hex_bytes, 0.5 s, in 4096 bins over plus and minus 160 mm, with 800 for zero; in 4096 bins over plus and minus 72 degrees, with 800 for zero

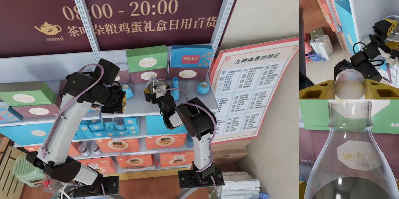R 4 771 617, -38 0 93, 93 -1 38, 86. L -126 581 380, 28 91 32, 13 -36 92, 27. Camera 867, -2 82 57, 100 3 0

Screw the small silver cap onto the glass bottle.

8DC59165C80C80B7F6865800800800800800800FFF
